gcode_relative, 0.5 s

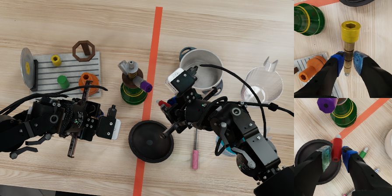R 299 -47 118, 31 59 -74, 76 -62 -19, 14. L 252 104 86, 23 -34 -91, -95 12 -28, 13. Camera 58 -32 897, 31 4 -95, 12 -99 0

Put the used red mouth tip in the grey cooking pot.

T1 G91 G1 X51.0 Y-37.2 Z-11.2 A-5.1 B-2.0 C-9.5 S0.0
T2 G91 G1 X0.0 Y0.0 Z0.0 A0.0 B0.0 C0.0 S0.0
